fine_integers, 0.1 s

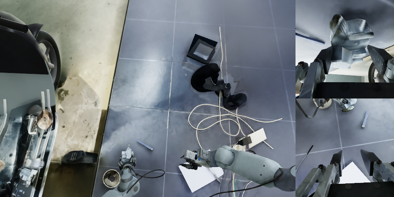R 343 -194 390, 12 56 -82, 97 -22 -1, 36. L 404 117 236, 64 14 -75, -27 96 -5, 62. Camera 79 -36 1670, 45 1 -89, -1 -100 -2
34308,-19446,39013,-20972,-16688,-6582,3597,40366,11663,23593,-3570,23956,660,6162

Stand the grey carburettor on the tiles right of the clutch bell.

34282,-19442,39003,-20960,-16693,-6570,3624,40648,11617,23322,-3591,23858,641,2029
